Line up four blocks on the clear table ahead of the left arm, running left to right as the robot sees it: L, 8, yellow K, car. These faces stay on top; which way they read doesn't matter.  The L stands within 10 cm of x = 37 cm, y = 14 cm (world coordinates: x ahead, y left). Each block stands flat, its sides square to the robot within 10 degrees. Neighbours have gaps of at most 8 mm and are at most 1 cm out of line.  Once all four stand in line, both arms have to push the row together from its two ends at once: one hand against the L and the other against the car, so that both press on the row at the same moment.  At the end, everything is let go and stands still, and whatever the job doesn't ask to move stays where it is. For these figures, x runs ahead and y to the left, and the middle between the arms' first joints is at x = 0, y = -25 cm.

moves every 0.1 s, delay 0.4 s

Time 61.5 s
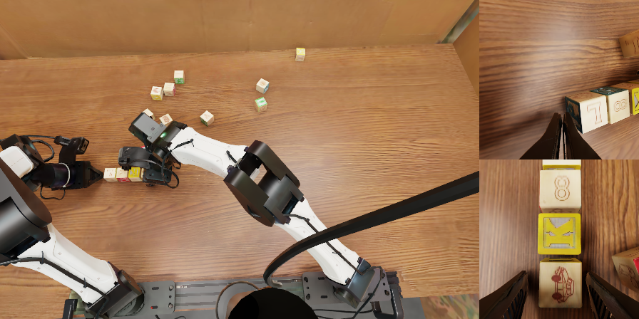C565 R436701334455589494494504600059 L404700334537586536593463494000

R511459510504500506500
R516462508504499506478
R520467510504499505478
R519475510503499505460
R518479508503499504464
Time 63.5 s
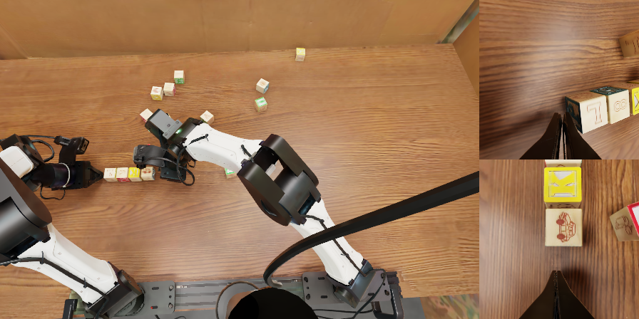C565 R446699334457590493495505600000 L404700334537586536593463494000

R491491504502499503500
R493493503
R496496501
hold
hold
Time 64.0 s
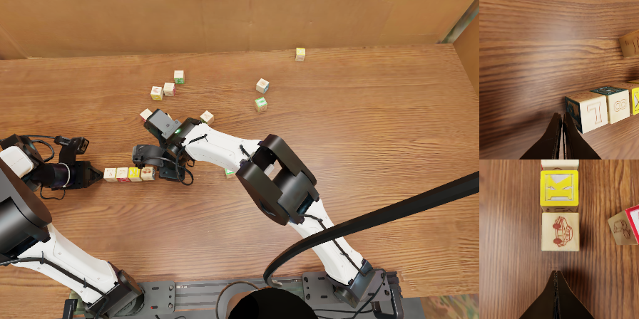C565 R445699335456590494495504600000 L404700334537586536593463494000

hold
R497501500 L501500501
R494501500 L503501501500501499500
R492502499 L504501502
R492502498 L505502502500502500500
R495502498 L505502502
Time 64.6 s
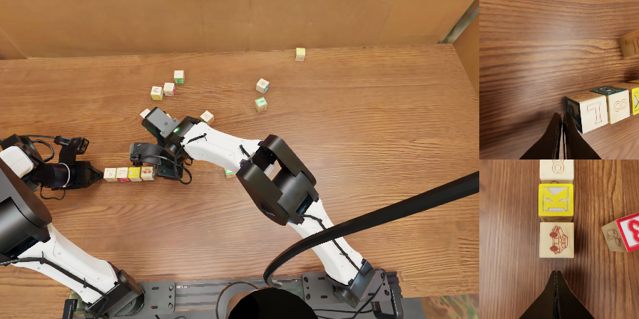C565 R443698335455589495495503600000 L404700334537586536593463494000

R497502499 L504503501
R497503499 L504504501
R497504499 L504504501499501499500
R497505498 L505504501
R499504498 L504504500
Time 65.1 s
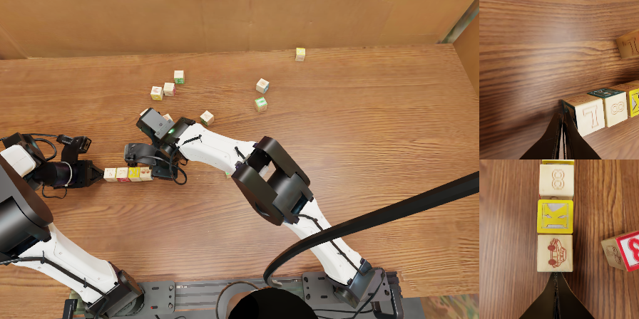C565 R439698335454588495493502600000 L405700335537586535593463492000

R501502498 L502504500
R502501499 L502504500
L503504499
L503504500
L502504499
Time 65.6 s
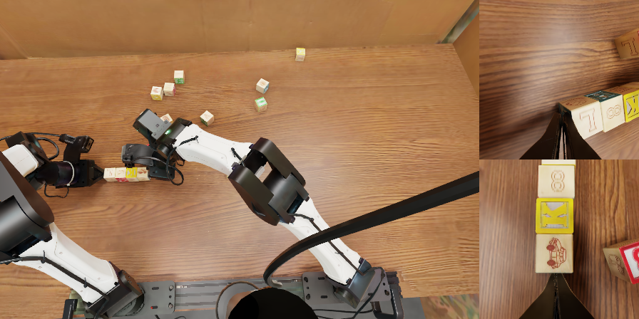C565 R438699335454589495493502600000 L406700335537586535593463491000

L502504499
L502504499
L502504499
L501504499
L501504499
L501504499
L501503499
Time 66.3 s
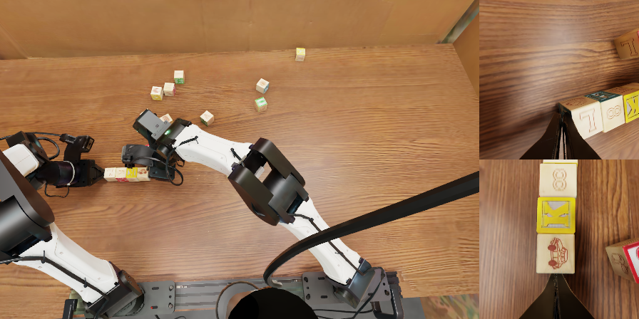C565 R438699335454589494494503600000 L406700336537586535593464490000

hold
hold
hold
R499500500 L501500500
R498500500 L502501501500501500500
hold
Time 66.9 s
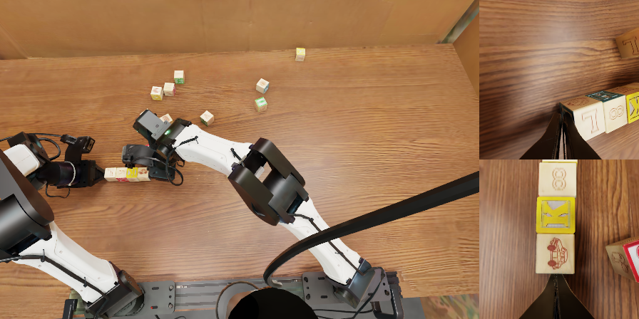C565 R438700335455589495494503600000 L406701335538586534592463491000

hold
R498501499
R498501499
R498501499
R498501499
R498500499
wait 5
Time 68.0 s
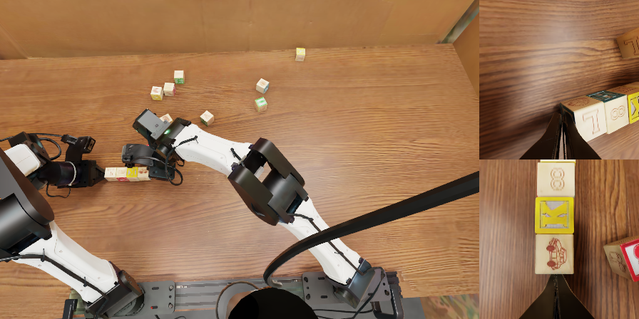C565 R438700335455589495494503600000 L406701336538586534592463491000

hold
R504500503 L495499500
R509500507 L489499500
R516500510 L479498501
R523499512 L470495500
R531493510 L464486501503500501500
R539484511 L458477503504499503500
R538465511 L461463505506499504500
R533450510 L466455505506499505500
R524440508502500502540 L473453504505499505540
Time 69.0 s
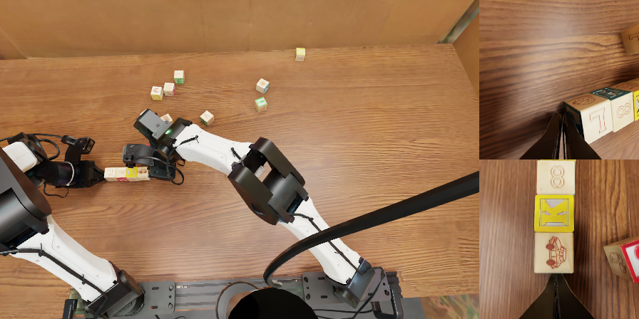C565 R439701335454589494493503600000 L405703334542586530591459490000

R517439507503500503540 L476452505506499505540
R511453510504500503533 L479461505507498506533
R508466511504500504511 L480471504507498507511
R509475510504501503506 L482477502506498506505
R511479509503501502500 L483478502506498506500
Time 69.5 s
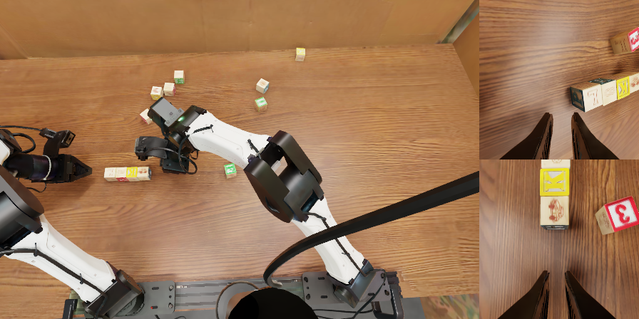C565 R448692336458590491494507600028 L398692334544585529590457490027

R511479509503501502500 L482479502506498506500
R511479510503501502500 L483479502506497506500
R509481508503501502500 L486482501505498506500
R506489504 L492488501503499504500
R504498499 L496496501
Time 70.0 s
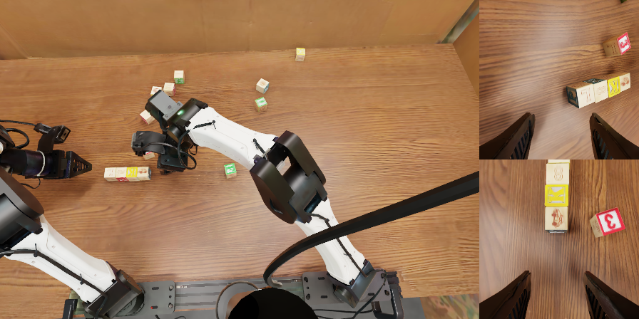C565 R448687337456590491493506600050 L396689335544585529590457489048

R503506497 L498501499
R503509497 L499502499
R502507498 L499502499
R502505498 L500502499
R501504499 L500502499
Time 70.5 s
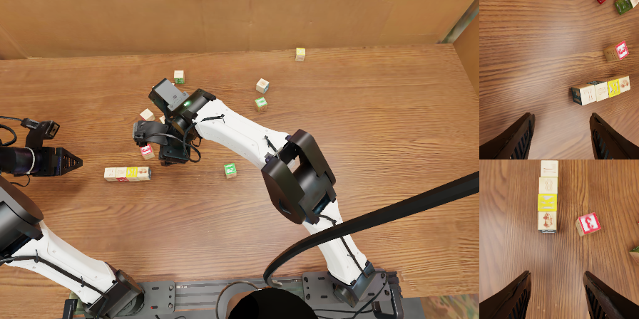C565 R450680340453588495494502600050 L392683336539585535592463489048

R501504499 L499502499
L500502499
hold
hold
hold
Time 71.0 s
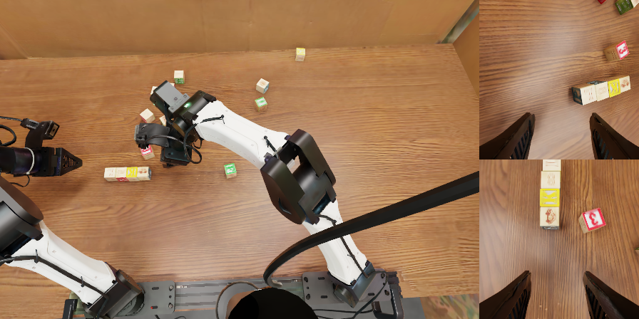C565 R451681339454589494494503600050 L392683336539585535592463489048

hold
hold
hold
hold
hold
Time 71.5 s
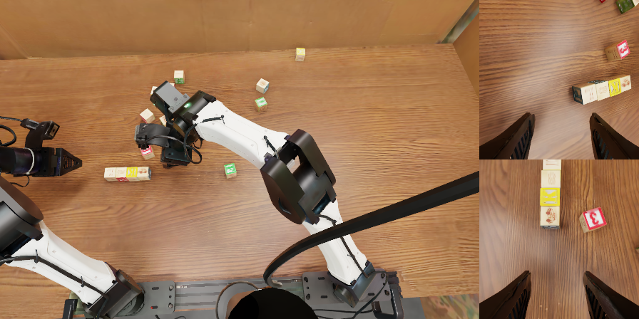C565 R451681339455589494494503600050 L392683336539586534592463489048

hold
hold
hold
hold
hold
